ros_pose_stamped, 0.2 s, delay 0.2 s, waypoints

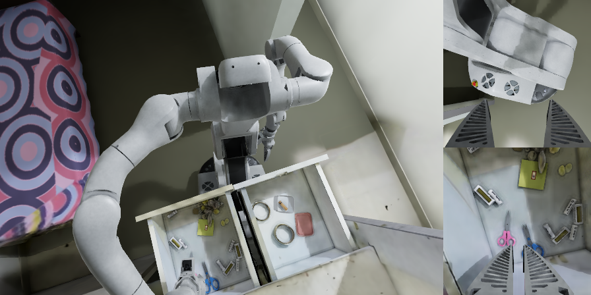R 319 -252 120, 12 -1 -99, 7 100 0, 20. L -214 184 -268, 37 -15 -92, -90 -31 -31, 119. Base. Camera 20 -102 1055, -23 3 -97, 14 99 0
right_pose: {position: {x: 0.3192, y: -0.2521, z: 0.1199}, orientation: {x: 0.034, y: 0.997, z: -0.003, w: 0.062}}
right_gripper: {position: 0.0198}
left_pose: {position: {x: -0.2141, y: 0.1844, z: -0.2683}, orientation: {x: -0.784, y: 0.587, z: -0.196, w: 0.054}}
left_gripper: {position: 0.1186}
base: {forward: 0.0000, left: 0.0000, turn_left: 0.000}

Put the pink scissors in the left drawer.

right_pose: {position: {x: 0.3245, y: -0.2619, z: 0.1139}, orientation: {x: 0.041, y: 0.997, z: -0.004, w: 0.062}}
right_gripper: {position: 0.0199}
left_pose: {position: {x: -0.2148, y: 0.1848, z: -0.2684}, orientation: {x: -0.783, y: 0.588, z: -0.196, w: 0.054}}
base: {forward: -0.0008, left: -0.0003, turn_left: 0.001}
